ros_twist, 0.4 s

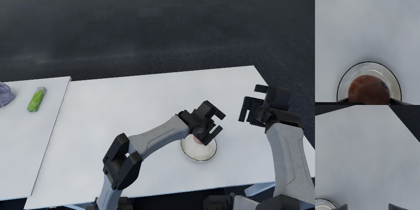R 315 -358 221, 66 -23 -71, -32 -95 1, 72. L 298 -160 132, 36 -50 -79, -81 -59 0, 72. Camera -63 22 821, 62 2 -78, -1 -100 -3

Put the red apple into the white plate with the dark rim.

right_twist: {linear: {x: 0.000, y: 0.000, z: 0.000}, angular: {x: 0.00, y: 0.00, z: 0.00}}
right_gripper: {position: 0.072}
left_twist: {linear: {x: -0.006, y: 0.000, z: -0.085}, angular: {x: 0.12, y: 0.08, z: 0.00}}
left_gripper: {position: 0.032}
